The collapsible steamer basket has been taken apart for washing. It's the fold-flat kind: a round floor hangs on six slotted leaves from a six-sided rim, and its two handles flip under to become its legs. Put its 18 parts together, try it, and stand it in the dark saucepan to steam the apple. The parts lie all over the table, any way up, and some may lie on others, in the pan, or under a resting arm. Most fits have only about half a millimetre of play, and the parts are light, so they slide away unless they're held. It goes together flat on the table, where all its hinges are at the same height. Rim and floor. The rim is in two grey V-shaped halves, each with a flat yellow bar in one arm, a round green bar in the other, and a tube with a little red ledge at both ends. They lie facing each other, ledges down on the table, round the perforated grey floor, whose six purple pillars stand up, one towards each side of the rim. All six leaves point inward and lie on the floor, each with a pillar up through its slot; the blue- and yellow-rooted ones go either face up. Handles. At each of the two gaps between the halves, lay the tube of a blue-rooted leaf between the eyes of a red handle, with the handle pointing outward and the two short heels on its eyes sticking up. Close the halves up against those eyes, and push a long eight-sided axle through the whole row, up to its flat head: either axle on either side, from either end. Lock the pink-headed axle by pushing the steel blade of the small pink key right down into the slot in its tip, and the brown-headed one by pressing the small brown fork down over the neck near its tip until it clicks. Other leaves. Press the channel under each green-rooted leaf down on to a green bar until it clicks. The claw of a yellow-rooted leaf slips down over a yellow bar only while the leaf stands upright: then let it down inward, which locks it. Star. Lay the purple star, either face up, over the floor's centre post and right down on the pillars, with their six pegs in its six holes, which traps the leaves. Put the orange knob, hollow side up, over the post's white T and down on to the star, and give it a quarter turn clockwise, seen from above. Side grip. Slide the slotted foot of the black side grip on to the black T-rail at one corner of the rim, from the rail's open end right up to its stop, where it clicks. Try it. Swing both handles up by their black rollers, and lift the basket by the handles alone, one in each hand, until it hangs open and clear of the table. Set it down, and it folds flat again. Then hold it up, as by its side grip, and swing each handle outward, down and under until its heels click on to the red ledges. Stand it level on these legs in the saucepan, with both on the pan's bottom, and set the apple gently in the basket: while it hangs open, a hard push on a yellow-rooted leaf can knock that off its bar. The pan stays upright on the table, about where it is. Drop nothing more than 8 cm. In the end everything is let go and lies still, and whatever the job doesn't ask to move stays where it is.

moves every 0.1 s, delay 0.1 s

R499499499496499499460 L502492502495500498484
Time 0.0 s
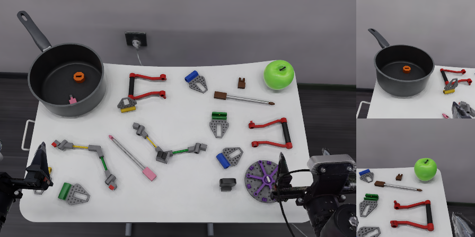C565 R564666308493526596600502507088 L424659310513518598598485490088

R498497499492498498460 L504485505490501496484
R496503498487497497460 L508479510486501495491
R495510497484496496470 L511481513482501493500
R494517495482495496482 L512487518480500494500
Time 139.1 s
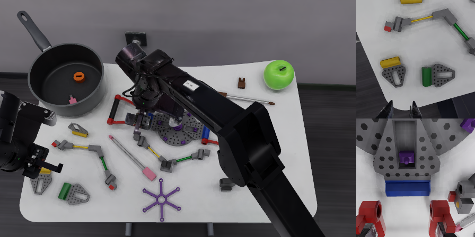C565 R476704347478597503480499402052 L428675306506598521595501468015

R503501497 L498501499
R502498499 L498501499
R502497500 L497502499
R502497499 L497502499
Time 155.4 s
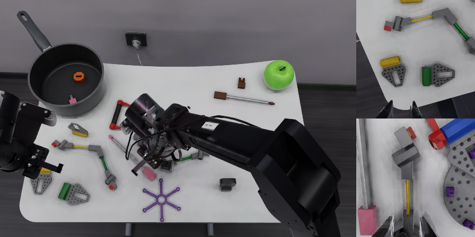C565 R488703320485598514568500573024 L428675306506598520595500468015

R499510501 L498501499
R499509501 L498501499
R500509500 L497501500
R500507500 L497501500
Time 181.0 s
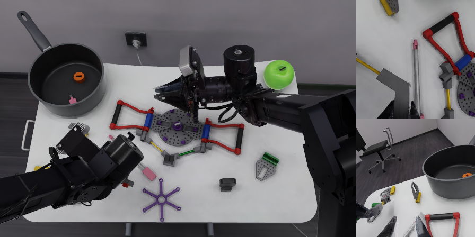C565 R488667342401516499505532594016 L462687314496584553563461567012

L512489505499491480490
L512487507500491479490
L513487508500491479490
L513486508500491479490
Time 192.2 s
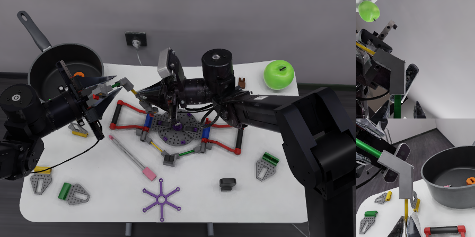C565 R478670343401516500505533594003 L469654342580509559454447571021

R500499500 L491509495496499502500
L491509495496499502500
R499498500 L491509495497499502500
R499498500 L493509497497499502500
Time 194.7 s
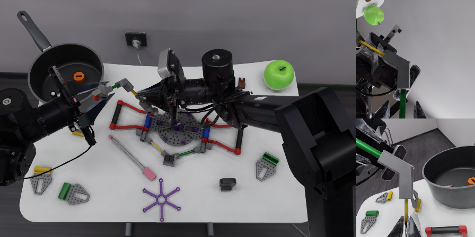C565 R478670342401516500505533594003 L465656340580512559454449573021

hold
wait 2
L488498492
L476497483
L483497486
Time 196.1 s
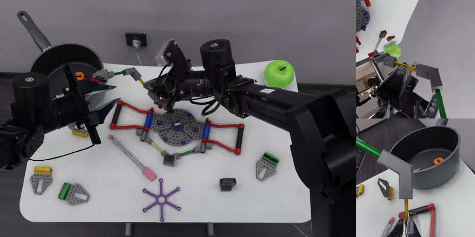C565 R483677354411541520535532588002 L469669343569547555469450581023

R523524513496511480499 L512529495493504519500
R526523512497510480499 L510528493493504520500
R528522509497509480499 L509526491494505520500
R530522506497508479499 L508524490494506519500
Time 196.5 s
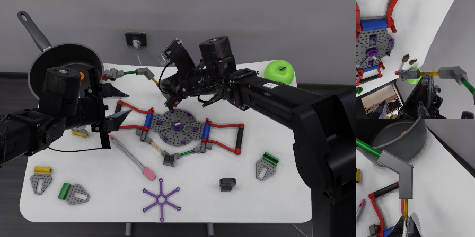C565 R491685358426561528552525582003 L473679341558566547486452586027

R532521503496507479499 L505523488495507519500
R533520501496506479499 L504522487495508519500
R534519499496505478499 L503520486495509519500
R535519497496504478499 L501518485495509519500
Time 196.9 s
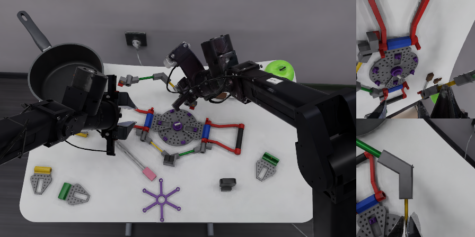C565 R502691359446579530563514577003 L476686337545581537505456590027

R536520494495503478499 L499516484496509519500
R538523492495502478499 L499516484496510519500
R526532494496501485499 L498513485496509517500
R513540497497501492499 L497510487497508515500
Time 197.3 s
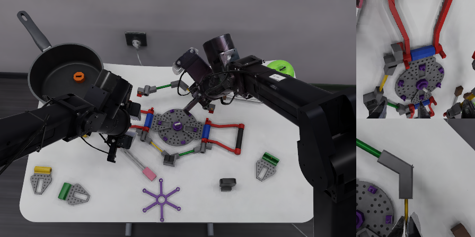C565 R513697358466590528566501575003 L477691332530591528525464590027

R505540498498500497499 L496508489497507513500
R503525499 L497506493498504508500
R503510501 L497506491498506511500
R503504501 L496507488497509515500
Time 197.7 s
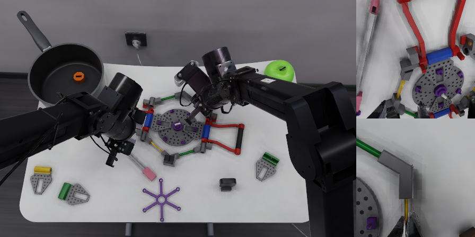C565 R514707357467591527566501575003 L476693329520595524536470588027

R503504499 L495508484496512518500
R503505499 L493508484496512518500
R503505498 L494505489498508512500
R503504499 L494503490498507511500
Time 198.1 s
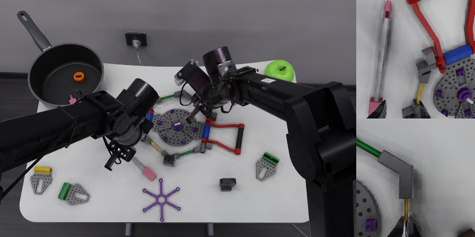C565 R514707357467590527566501575003 L475695324506598518553481583027

R503505499 L494503491498507512500
R503505498 L494503490498508512500
R503504499 L494504491498508511500
R503504499 L494504492498507511500
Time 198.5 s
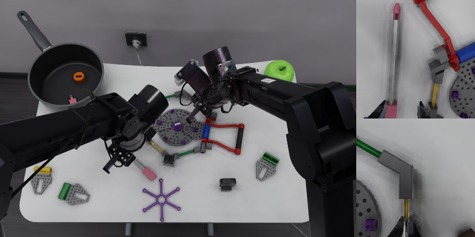C565 R514707357467590527566501575002 L474696322496599517562490578027

R503505498 L494505492498507511500
R503505498 L494504493498506510500
R503504499 L495502496499504506500
R503505499 L496500497499502504500
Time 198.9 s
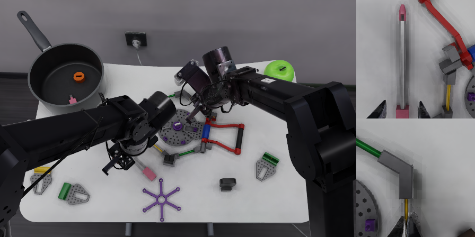C565 R514707357467590527566501575003 L474697320488598515568497573027

R503505498 L497500498
R503505498 L497500498
R503504499 L497500498
R503505499 L497500498
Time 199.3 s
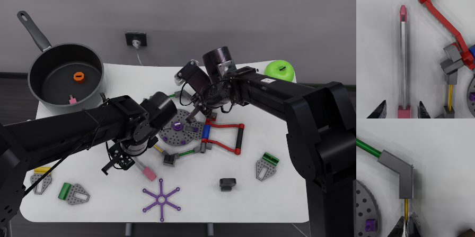C565 R514707357467590527566501575003 L474697320488598515568498573027

R503505498 L497500499
R503504498 L497500498
R503505499 L497500498
R503505498 L497501499
R503504498 L497501498
R503505498 L497500498
R503505498 L497500499
R503505499 L497500499
R503505499 L497500498
R503504498 L497500498
R503504498 L497500499
R503505498 L497500499
R503505498 L497500498
R503505498 L497500498
R503505499 L497500498
R503504499 L497500498
R503504499 L497500498
R503504499 L498501499
R503504499
R503504499
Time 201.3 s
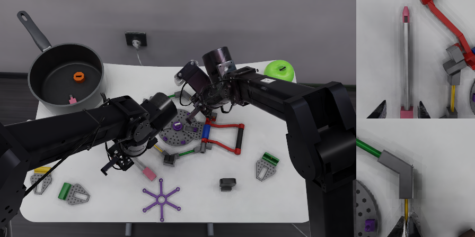C565 R514707357467590527566501575003 L473697319486598515568499573027

R503504499
R503504499
R503502499
R502501499
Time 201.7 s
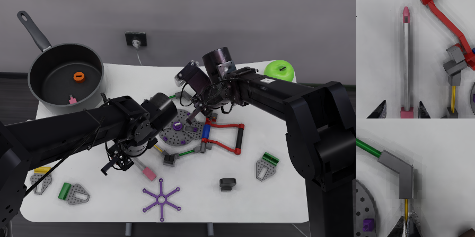C565 R514708357468591527566501575003 L473697319486598515569499573027

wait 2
R499501499
R498501499500500499499
R498501499
R499501498
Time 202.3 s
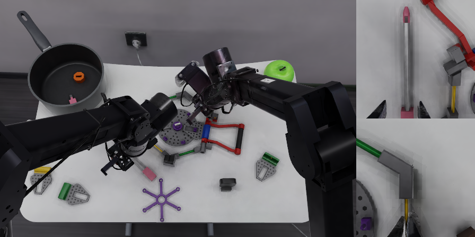C565 R515708357469591527566500575003 L473697319486598515569499573027

R499501497
R499501496
R498500497
R498499497
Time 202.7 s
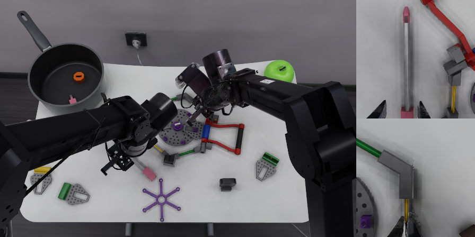C565 R515709356470591527566500575003 L473697319486598515569499573027

R498499497
R498499498
R498499498
R498499498
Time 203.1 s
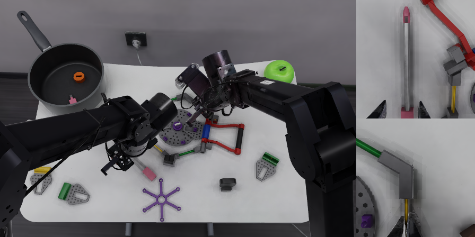C565 R515709356470591527566500575003 L473697319486598515569499573027

R498499498
R498499498
R498499499
hold
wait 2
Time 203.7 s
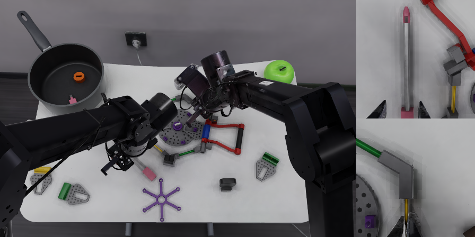C565 R514709356469591527566500575003 L473697319486598515569499573027

hold
R500499499499499500498
R500500497
R499500498
hold
R501503496499499499498
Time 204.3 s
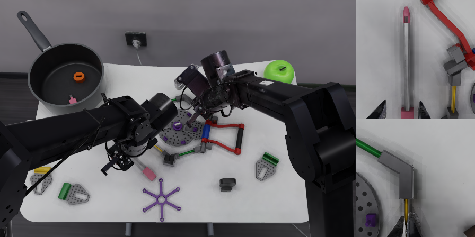C565 R514709355470592526566500575003 L473697319486598515569499573027

R502505494498500499498
R503507493497500498498
R504509492496500498498
R505510490496499497498
R506512488495500497498
R506512488495500497498
R506512489495500497498
R506512489495500497498
R506512488495500497498
R506512489495500497498
R506512489495500497498
R506512488495500497498
R506512489495500497498
R506512489495500497498
R506512488495500497498 L498510502
R506512489495500497498 L497518503
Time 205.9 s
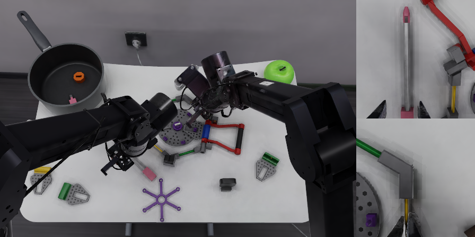C565 R514709355469591527566500575003 L473698319486598515569499573027

R506512489495500497498 L497521504
R506512489495500497498 L498514504
R506512489495500497498 L499511504
R506512488495500497498 L499510503
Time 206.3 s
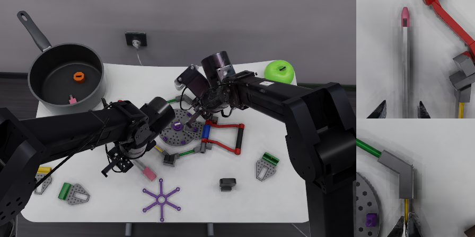C565 R514709355469591527566500575003 L472704320485598514568499573027

R505511490495500497498 L498510502
R505511490495500497498 L498509502
R505511490495500497498 L499508502
R505511490495500497498 L499507501
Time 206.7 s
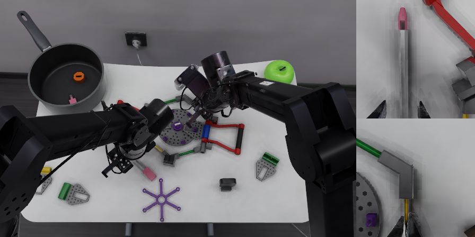C565 R514709355470591527566500575003 L471708321485598515568499573027

R505511490495500497498 L499508501
R505511490496500497498 L499506501
R505511490496500497498 L499504501
R505511490496500497498
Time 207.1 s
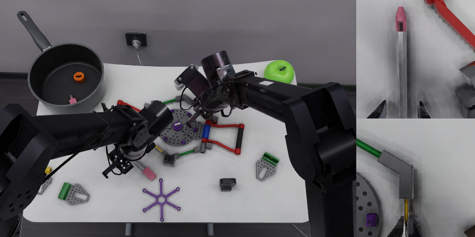C565 R514709355470592526566500575003 L471710321485598515568499573027

R506511489495500497498
R506511489495500497498
R505511490496500497498 L499501500500500500472
R505511490496500497498 L500500500500500500472
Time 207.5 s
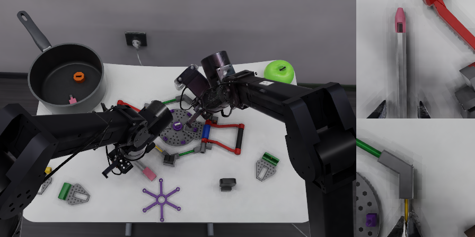C565 R514709355470592526566500575003 L471710321485598515568499573015

R505511490496500497498 L500500500500500500486
R506511489495500497498 L500500500500500500493
R506511489495500497498 L500500500500500500493
R505511490495500497498 L500500500500500500493
R505511490496500497498
R505511490496500497498
R505511490496500497498
R506511489495500497498
R506511489495500497498
R505511490495500497498
R505511490496500497498
R505511490496500497498
R505511490496500497498 L500493500
R506511489495500497498 L500485500
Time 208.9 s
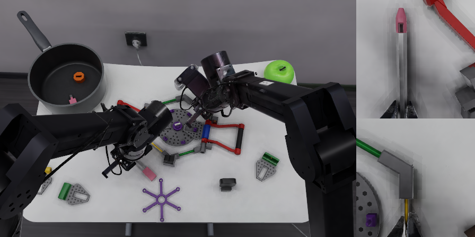C565 R514709355470592526566500575003 L471710321485598514568500573008

R506511489495500497498 L500482498500505500493
R505511490496500497498 L502482497500510499493
R505511490496500497498 L503488494500516499493
R505511490496500497498 L503492491499519500493
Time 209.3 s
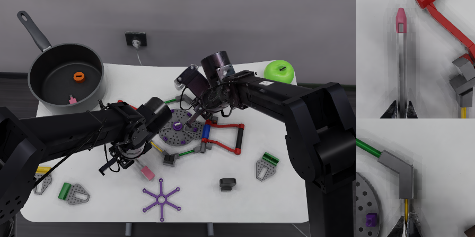C565 R514709355470592526566500575003 L471704320487598516575500566008

R506511489495500497498 L505494491499521499493
R506511489495500497498 L506494493499521498493
R505511490495500497498 L506496493500521498493
R505511490496500497498 L505497493500522499493
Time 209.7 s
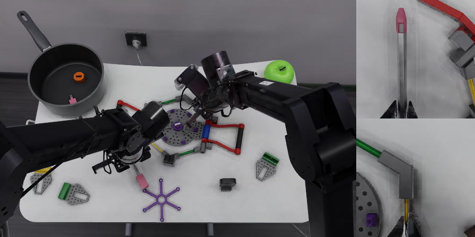C565 R514709355470592526566500575003 L472703317491598517590500544008

R505511490496500497498 L506497492501522499493
R505511490496500497498 L506497493501522499493
R506511489495500497498 L506498493501521498493
R505511489495500497498 L505499493501521498493
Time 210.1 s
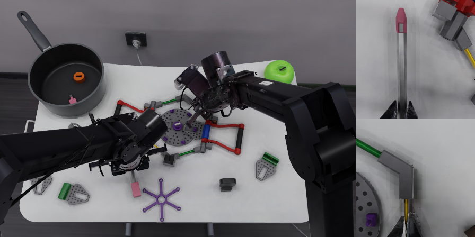C565 R514709355470592526566500575003 L473703314496598519598500519008

R505511490495500497498 L506500493502521499493
R505511490496500497498 L506501493502522499493
R505511490496500497498 L506504494502520499493
R505511490496500497498 L505505495502517498493
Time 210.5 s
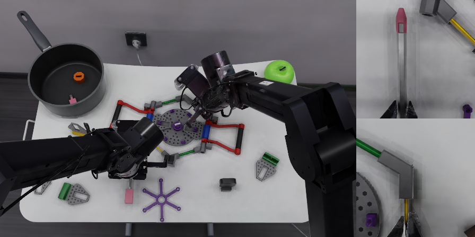C565 R514709355470592526566500575003 L473705311500598520600501493008

R506511489495500497498 L505505496502514498493
R506511489495500497498 L505502499501509498493
R505511490496500497498 L506502501501504498493
R505511490496500497498 L505504501
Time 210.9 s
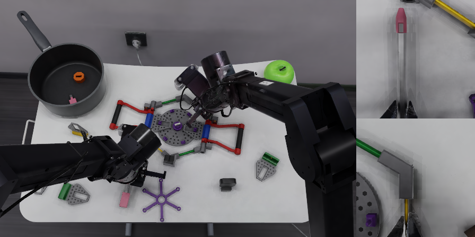C565 R514709355470592526566500575003 L474706310504598521598500482008

R505511490496500497498 L504506500
R506511489495500497498 L503508500
R506511489495500497498 L503505500
R505511490495500497498 L503501500
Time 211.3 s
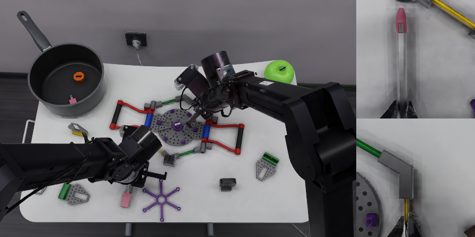C565 R514709355470592526566500575003 L474709309504598521598500481008

R505511490496500497498 L503499500
R505511490496500497498 L503499500
R505511490496500497498 L503499501
R506511489495500497498 L503499501
R506511489495500497498 L503499500
R505511490496500497498 L502499500
R505511490496500497498 L502499501
R505511490496500497498 L502499501
R506511489495500497498 L502499500
R506511489495500497498 L502500500
R505511490495500497498 L502500501
R505511490496500497498 L502499500
R505511490496500497498 L502499500
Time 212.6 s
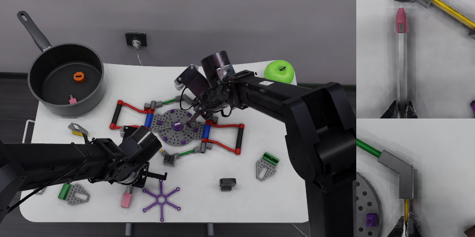C565 R514709355470592526566500575003 L475709309504598522598500481008

R505511490496500497498
R506511489495500497498
R506511489495500497498
R505511490496500497498
R505511490496500497498 L502500501500500499508
R505511490496500497498 L502500502
R506511489495500497498 L501500502
R506511489495500497498
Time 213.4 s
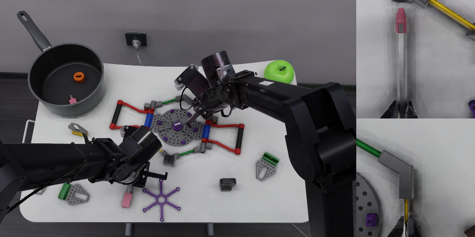C565 R514709355470592526566500575003 L475709310505598522598499481008

R505511490495500497498 L501500504
R505511490496500497498 L502500507
R505511490496500497498 L502500508
R505511490496500497498 L500501506
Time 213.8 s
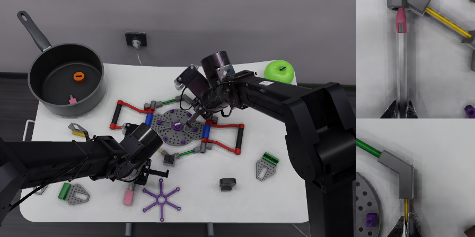C565 R514709355470592526566500575003 L476709312505597522598499481008

R506511489495500497498 L501500507
R506511489495500497498 L501500508
R505511490496500497498 L502500509
R505511490496500497498 L502500509
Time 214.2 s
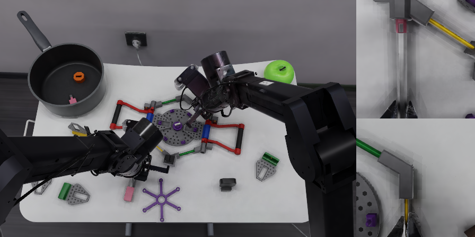C565 R514709355470592526566500575003 L476709314505598521598499481008

R505511490496500497498 L502500508
R506511489495500497498 L501500506
R506511489495500497498 L501500506
R505511489495500497498 L501500507
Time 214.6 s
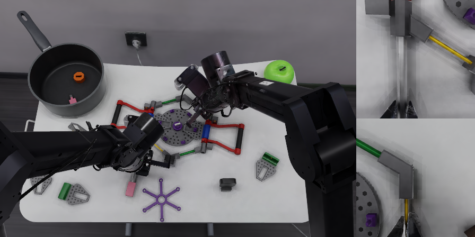C565 R514709355470592526566500575003 L477709317505598521598499481008

R505511490496500497498 L501500508
R505511490496500497498 L502500508
R505511490496499497498 L501500506
R506511489495500497498 L501500506
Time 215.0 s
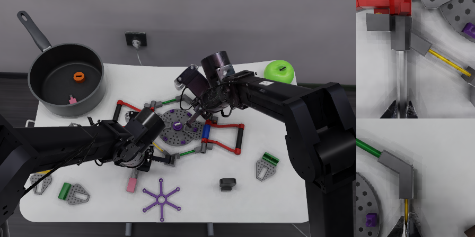C565 R514709355470592526566500575003 L477709319505598521598499481008

R506511489495500497498 L502500508
R505511490496500497498 L502499509
R505511490496500497498 L501499509
R505511490496500497498 L501500508
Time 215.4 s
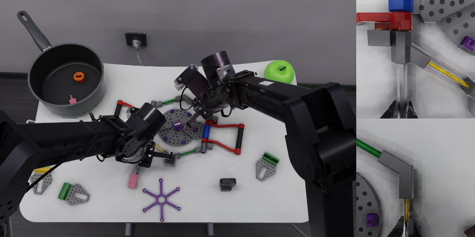C565 R514709355470592526566500575003 L478709322505598521598499481008

R506511489495500497498 L501500508
R506511489495500497498 L501500508
R505511490495500497498 L502500509
R505511490496499497498 L501500509
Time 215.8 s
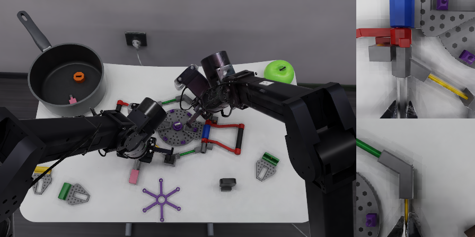C565 R514709355470592526566500575003 L478709325505598521598499481008

R505511490496499497498 L501499509
R505511490496500497498 L501499507
R505511490495500497498 L500500504
R506511490495500497498
